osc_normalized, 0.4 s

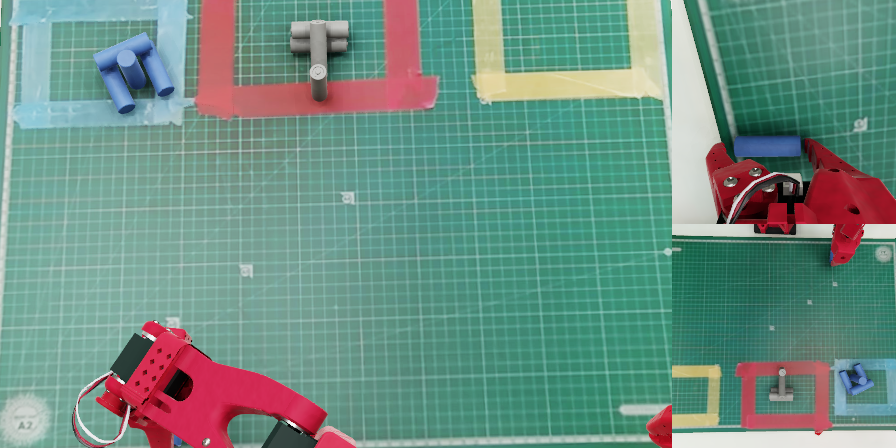R 80 140 17, 0 0 -100, 99 -11 0, 58. Camera -10 1 871, 26 1 -96, 0 -100 -1

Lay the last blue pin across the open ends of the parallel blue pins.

[-0.010, 0.004, 0.005, 0.012, -0.008, 0.038, 0.31]
